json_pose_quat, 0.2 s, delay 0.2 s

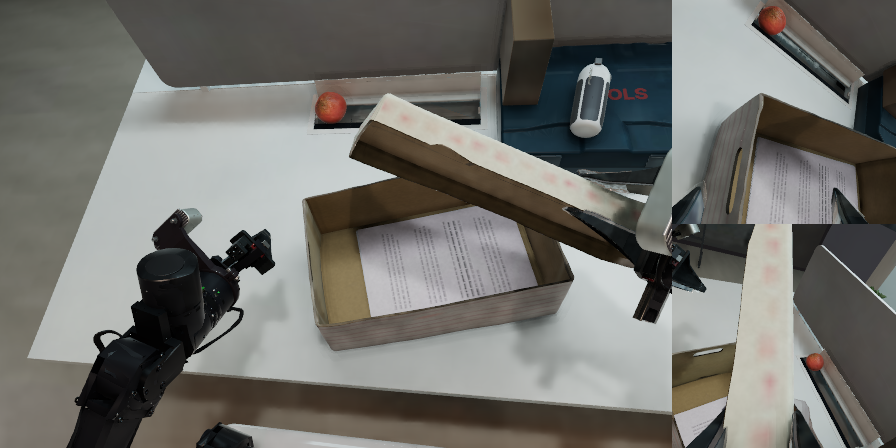R 252 -134 459, 47 85 -23, 84 -36 40, 32. L 271 259 288, 84 -9 -54, 28 -78 56, 62. Camera -4 -14 879, 46 22 -86, 12 -97 -19
{"right": {"position": [0.252, -0.134, 0.459], "rotation": [0.198, -0.577, -0.530, -0.589], "gripper": 0.032}, "left": {"position": [0.271, 0.259, 0.288], "rotation": [0.193, 0.835, 0.267, 0.440], "gripper": 0.062}}

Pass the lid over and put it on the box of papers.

{"right": {"position": [0.258, -0.104, 0.419], "rotation": [0.096, -0.470, -0.597, -0.643], "gripper": 0.000}, "left": {"position": [0.272, 0.316, 0.305], "rotation": [0.141, 0.853, 0.196, 0.462], "gripper": 0.068}}
